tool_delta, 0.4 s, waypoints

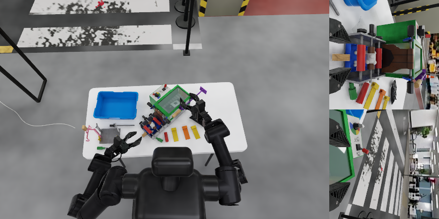R 131 1110 691, -47 27 84, 87 -2 50, 70. L -198 1292 482, 62 40 67, 73 1 -69, 48. Camera 1377, -1 88 47, 100 1 0

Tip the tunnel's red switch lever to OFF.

R538470604522486493474 L493503502496498501495
